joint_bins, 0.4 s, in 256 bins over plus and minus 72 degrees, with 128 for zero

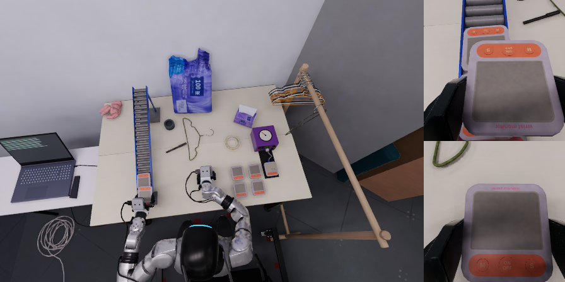R joints -51 -12 48 11 79 31 -65, 374 15 42, 75 6 -66, 10 -99 3, 70. L joints 43 50 32 -39 -61 23 6, 228 310 120, 91 9 -41, 9 -100 -2, 70. Camera 57 -45 1145, 42 3 -91, 4 -100 -2

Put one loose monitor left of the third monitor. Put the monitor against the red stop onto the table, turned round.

141 97 122 109 131 132 145 176 113 146 111 148 143 116 80 176
